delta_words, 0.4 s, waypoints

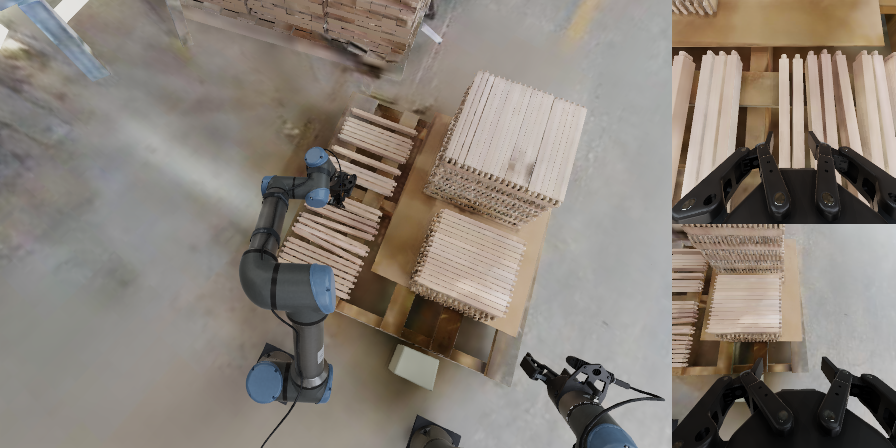R 535 930 -91, 20 89 40, 91 -3 -40, 88. L 36 1281 494, 35 93 -14, -38 0 -92, 55. Camera 1439, 0 96 29, 100 0 0

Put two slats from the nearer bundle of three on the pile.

L down 19 away 1 tipaway 0 open 1
